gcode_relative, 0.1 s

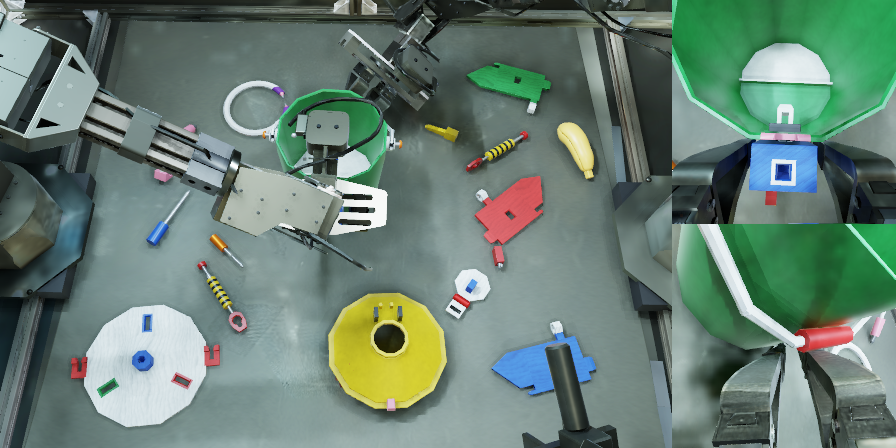R 181 15 51, -61 61 -51, 24 75 62, 9. L 21 32 71, 50 -2 -87, -2 -100 1, 55. Camera -374 3 836, 44 2 -90, 3 -100 -1

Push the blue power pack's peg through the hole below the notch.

T1 G91 G1 X2.2 Y-0.2 Z-0.1 A0.0 B0.0 C0.0 S8.4
T2 G91 G1 X-0.3 Y-0.2 Z0.4 A0.0 B0.0 C0.0 S58.0
